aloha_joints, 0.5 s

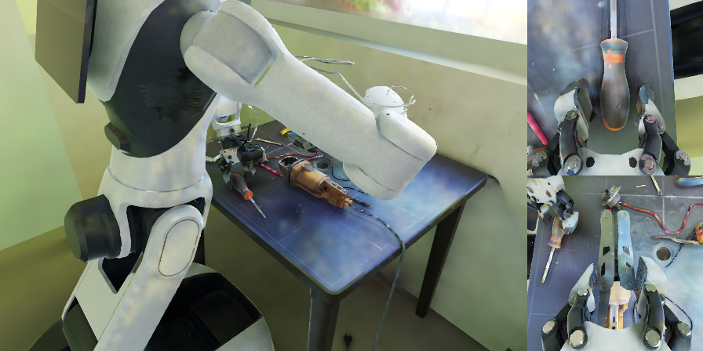R joints -39 -32 27 -101 -38 -52 27, 357 -103 156, -4 77 -64, 100 5 1, 50. L joints 62 -53 -22 -112 65 -36 -54, 192 26 21, -9 -44 -89, -98 21 0, 58. Camera -336 -725 649, 53 65 -55, 77 -64 0
[1.083, -0.922, -0.380, -1.956, 1.128, -0.636, -0.936, 0.49, -0.676, -0.562, 0.474, -1.761, -0.661, -0.914, 0.478, 0.42]

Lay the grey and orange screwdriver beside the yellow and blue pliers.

[1.079, -0.922, -0.374, -1.956, 1.126, -0.633, -0.936, 0.00, -0.676, -0.562, 0.475, -1.761, -0.661, -0.914, 0.477, 0.08]
